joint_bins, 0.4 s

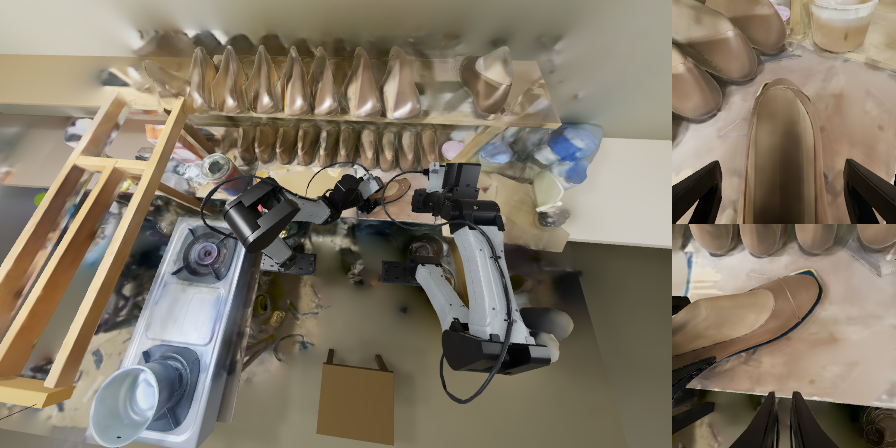R joints 2 49 46 -54 -7 0, 226 -202 160, 54 15 -83, 9 -99 -11, 11. L joints -44 95 30 39 11 7, 278 -83 82, 50 -76 -41, -84 -54 -2, 74. Camera -63 12 718, 30 7 -95, 10 -99 -4

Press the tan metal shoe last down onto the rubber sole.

128 128 128 128 128 128 0 129 114 126 116 129 128 194
